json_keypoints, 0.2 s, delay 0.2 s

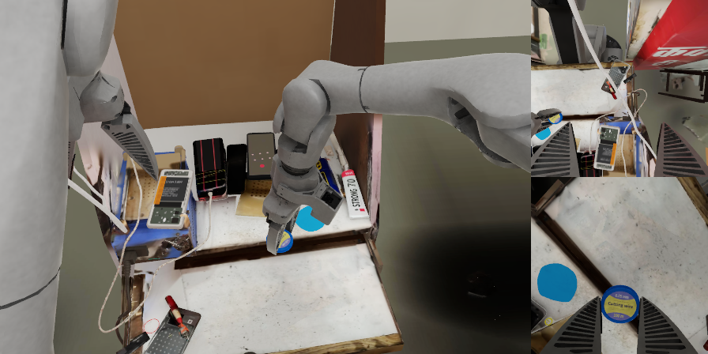R 523 5 96, 8 11 -99, -83 56 0, 54. L 430 265 403, -2 -3 -100, -4 100 -3, 119. Camera -64 49 906, 69 -2 -73, -5 -100 -2
{"right": {"points": [514.1, -8.9, 214.8, 554.1, -16.2, 95.9, 492.7, 25.8, 96.0]}, "left": {"points": [432.1, 268.0, 523.0, 426.6, 334.1, 401.2, 432.7, 195.3, 404.9]}}

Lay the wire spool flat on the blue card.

{"right": {"points": [556.5, -50.6, 209.7, 595.4, -57.7, 91.0, 537.4, -17.6, 90.6]}}
